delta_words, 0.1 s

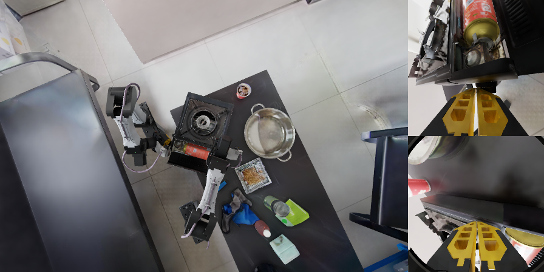R 101 1121 75, 14 90 41, -25 44 -87, 0. L -173 1166 99, 75 64 20, -29 58 -76, 0. Camera 1217, 1 99 10, 100 -1 0

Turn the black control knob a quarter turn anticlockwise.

R tipaway 0 L left 3 down 8 away 4 tipaway 1 tipleft 1
